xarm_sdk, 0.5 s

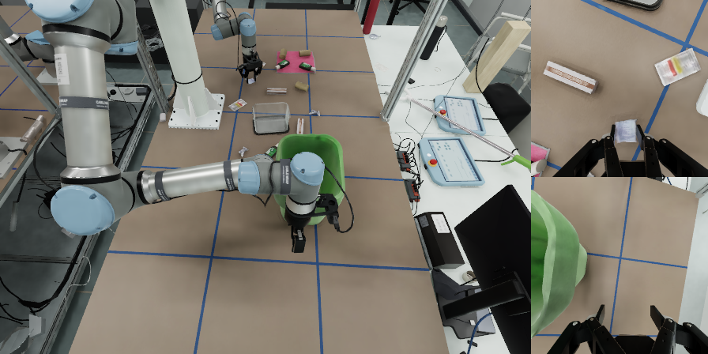R 486 -801 229, -4 -14 -99, 12 -98 13, 88. L 264 219 44, 0 0 -100, -92 -39 0, 43. Camera 425 -1125 1021, -4 57 -82, 100 5 -1
right.set_servo_cartesian([485.9, -801.1, 229.3, 172.2, 3.1, 6.5])
right.set_gripper_position(850)
left.set_servo_cartesian([263.8, 219.2, 44.0, 179.9, 0.1, -67.1])
left.set_gripper_position(417)

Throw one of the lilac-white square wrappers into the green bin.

left.set_servo_cartesian([268.4, 211.3, 49.2, 180.0, -0.6, -67.0])
left.set_gripper_position(290)
